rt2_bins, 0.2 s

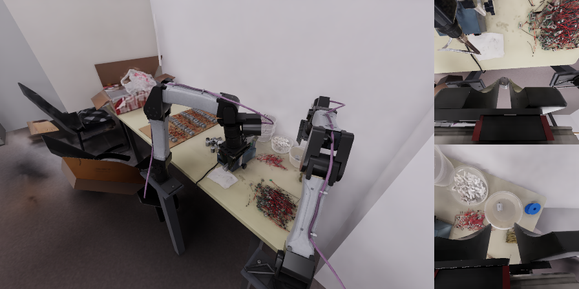R 539 -125 141, 61 21 -77, 33 -95 0, 55. L 164 43 155, 20 0 -98, -13 -99 -2, 23. Camera -263 -290 647, 59 55 -59, 68 -73 0

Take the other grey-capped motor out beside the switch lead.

0 128 128 128 128 128 128 93 129 116 115 129 133 116 255
